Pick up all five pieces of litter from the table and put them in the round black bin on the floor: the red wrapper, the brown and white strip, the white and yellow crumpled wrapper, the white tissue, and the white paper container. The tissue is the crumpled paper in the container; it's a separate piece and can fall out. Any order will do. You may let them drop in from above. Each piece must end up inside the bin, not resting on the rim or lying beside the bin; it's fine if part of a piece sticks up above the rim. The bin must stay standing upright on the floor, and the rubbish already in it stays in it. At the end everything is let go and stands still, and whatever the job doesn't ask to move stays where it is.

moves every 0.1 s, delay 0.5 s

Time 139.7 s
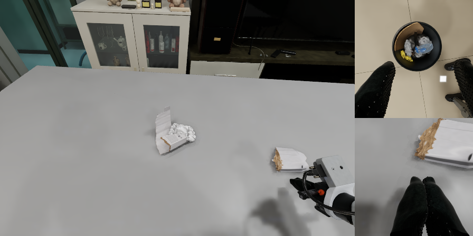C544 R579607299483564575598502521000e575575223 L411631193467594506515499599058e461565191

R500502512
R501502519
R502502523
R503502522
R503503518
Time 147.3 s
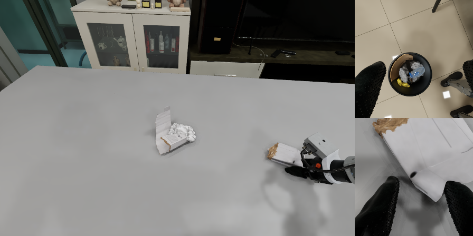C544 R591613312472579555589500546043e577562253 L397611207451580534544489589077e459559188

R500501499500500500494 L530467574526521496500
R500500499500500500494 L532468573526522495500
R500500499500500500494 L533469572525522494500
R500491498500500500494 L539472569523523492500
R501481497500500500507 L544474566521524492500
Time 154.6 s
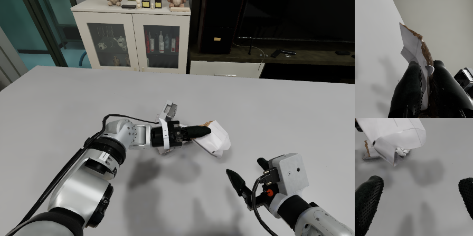C544 R547586297473532591596501528077e556584216 L517579315599499517506409459010e462567266

R500496499e507498498 L424485481512470509490
R499496499e508497498 L422485481512469509490
R496496499 L420487480512469510490
R497496500 L419489478511469511490
R498497500 L420494472507469513490
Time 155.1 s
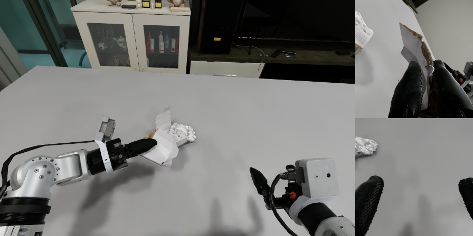C544 R556586296491536593600501510077e554585215 L484578305585507553533415459010e446575242

R498497500 L421498466503469513490
R499497500 L426504458498470513490
R499497500 L429508452495470513490
R499497500 L435512445490471513490
R500497500e507497498 L439516439485472512490
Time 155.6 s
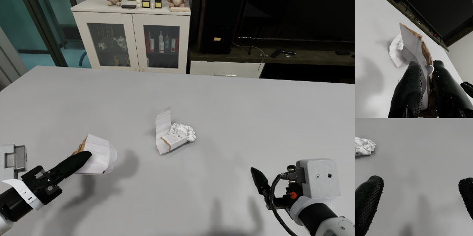C544 R556586295491535593600500509077e556584215 L450575294550507586561426471010e444573217

R499497500e508497498 L446521433480474511490
R499498500 L451524429477475510490
L457526425475476509490
L460527423473476509490
L461528420472476508490
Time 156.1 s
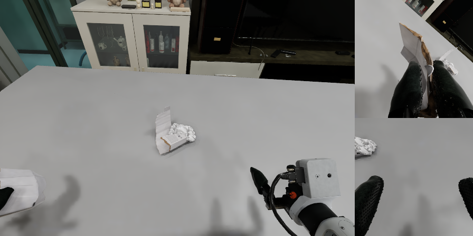C544 R556586295491536593600500509077e556584215 L422580274508521597577437507010e450568201

L462528418472476508490
L466531416471476506490
L472534414469475504490
Re508496498 L487542415468474498490
Re509496498 L501548417469473493490
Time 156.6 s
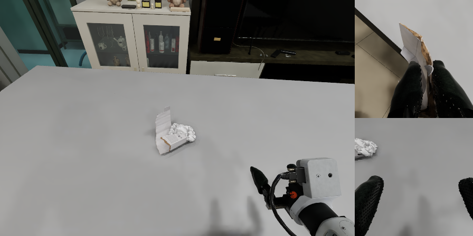C544 R556585295491534593600500510077e558583214 L406592245474551582573455552010e456561191

R499502500 L521552428472473487490
R501504500 L534552437475475484490
R503504500 L539545451481479483490
R503504500 L537536460484483485490
R502504500 L528523469488488489490
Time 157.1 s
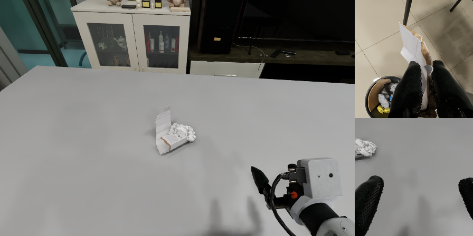C544 R555584295491534594599499510077e559583214 L398609215452576543548482586010e460561189

R503504500e508496498 L521514474491492492490
R502502500e508496498 L510504478493496496490
L505500480495497498490
L502498482495498499490
L502497482495498500490
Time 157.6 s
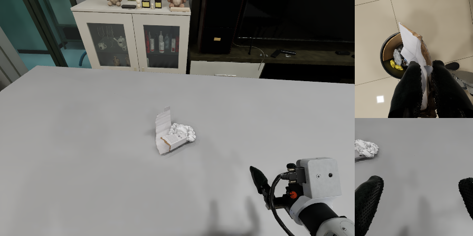C544 R555585295491534594599500510077e560582213 L412630202464593513519494598010e464567192

L501496483495498500490
L500496483495499500490
L500497487496499500490
L499498490
L500499494
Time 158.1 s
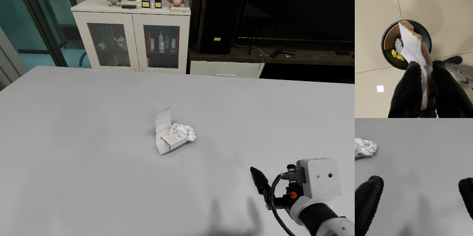C544 R556585295491535593600500510077e561581213 L415632201467594511516495598010e465568192

L500499495
L499499498
hold
hold
hold
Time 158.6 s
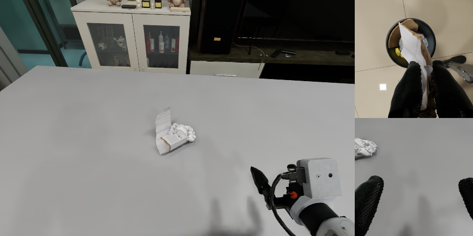C544 R556585295491535593600500510077e562581213 L415631198468594507515498599010e465567192

L500500500500500500540
L500500500500500500540
L500500500500500500539
L500500500500500500519
L500500500500500500506
hold
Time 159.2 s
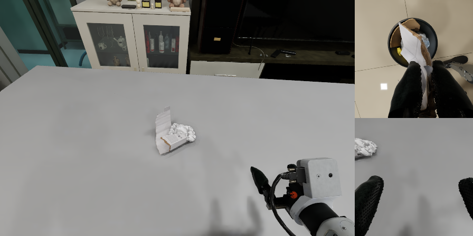C544 R556585295491535593600500510077e562581213 L415631197468594506515499599019e465567191

hold
hold
L489490503502504505500
L478480506503508509500
L461462518506515516500
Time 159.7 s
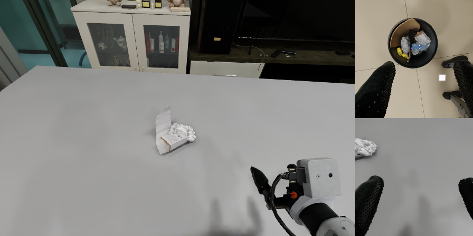C544 R556585295491535593600500510077e562581213 L415631197468594506515499599058e465567191

L451450530509521520500
L455444544512526521500
L464444555513528520500
L481450566513528517500
L492453574513528514500
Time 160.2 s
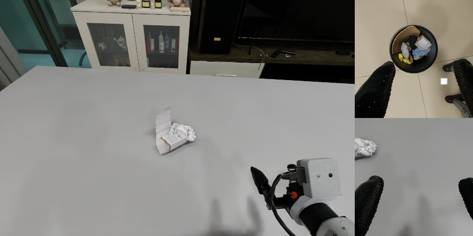C544 R556585295491535593600500510077e562581213 L408625198460591511523498597058e464564190

L507460579512527510500
L515464581512526508500
L522469582511525506500
L523470581511525505500
L525471580510525504500
